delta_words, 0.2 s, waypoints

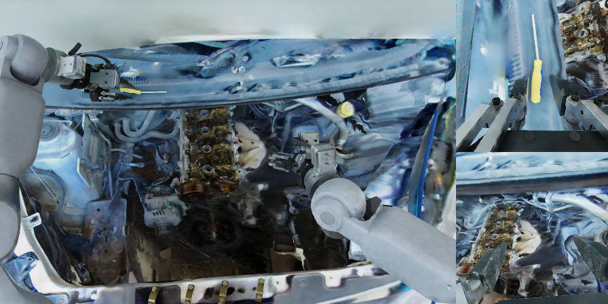R 144 844 507, -17 58 80, 98 1 21, 88. L -270 804 646, 51 78 35, -8 45 -89, 28. Camera 1960, -1 87 50, 100 1 0

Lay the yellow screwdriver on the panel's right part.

L away 1 tipaway 0 close 24
